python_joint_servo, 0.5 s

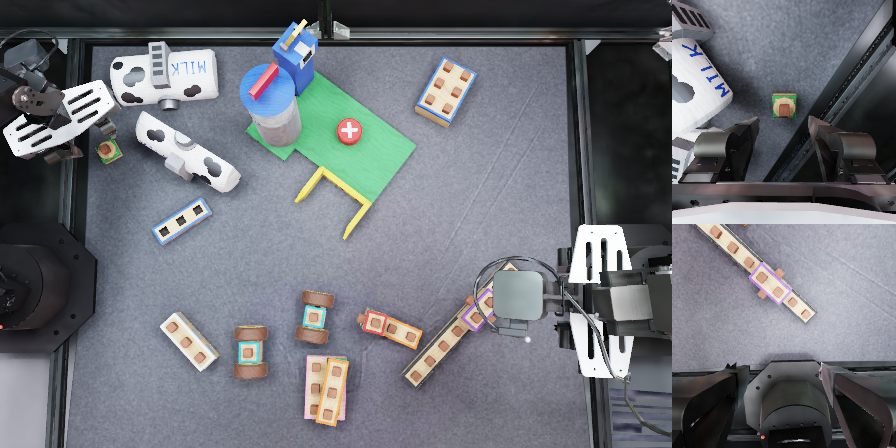R joints 5 -33 31 0 91 6, -12 -282 221, -1 -2 -100, 100 -3 -1, 53. L joints 64 -11 45 1 55 -55, 226 373 58, 1 0 -100, -49 87 -1, 53. Camera 2 -9 844, 12 0 -99, 0 -100 0
right.servo_j([0.083, -0.583, 0.534, -0.004, 1.589, 0.111])
right.gripper.move(0.053)
left.servo_j([1.118, -0.197, 0.792, 0.010, 0.956, -0.956])
left.gripper.move(0.053)

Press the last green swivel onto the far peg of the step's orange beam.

right.servo_j([0.084, -0.682, 0.663, -0.022, 1.542, 0.087])
right.gripper.move(0.054)
left.servo_j([1.120, -0.192, 0.800, 0.015, 0.952, -0.956])
left.gripper.move(0.054)
